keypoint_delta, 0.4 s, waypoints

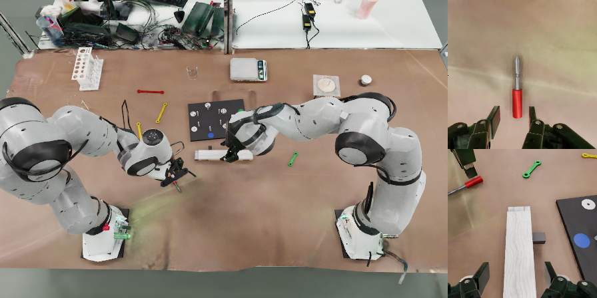R -10 1226 608, -62 79 0, 1 1 100, 72. L -234 1235 497, 0 100 0, -82 0 -57, 40. Camera 1286, 0 89 45, 100 0 0

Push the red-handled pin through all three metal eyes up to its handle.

R487528502502500504500499495 L500523499495500496502500502
